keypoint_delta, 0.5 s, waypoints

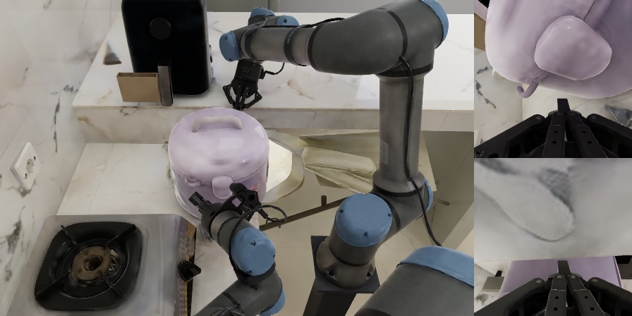R -1 764 905, -25 77 -58, 95 10 -28, 0. L -95 773 580, -42 50 76, 61 78 -17, 0. Camera 761, 0 73 69, 100 0 0

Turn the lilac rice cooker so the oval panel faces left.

R499504497495500500503501498 L501500502497497500503504499
